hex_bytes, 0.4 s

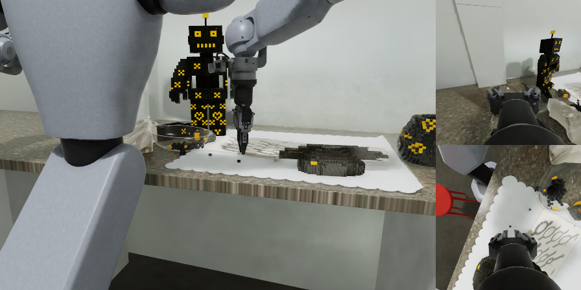R 67 232 895, 0 100 0, -16 0 99, 25. L -464 49 1199, 50 29 81, 85 1 -53, 90. Camera 270, 0 24 97, 100 0 0

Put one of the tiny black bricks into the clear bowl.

8117FC81D8017FD8D5BCC800800800800800800000
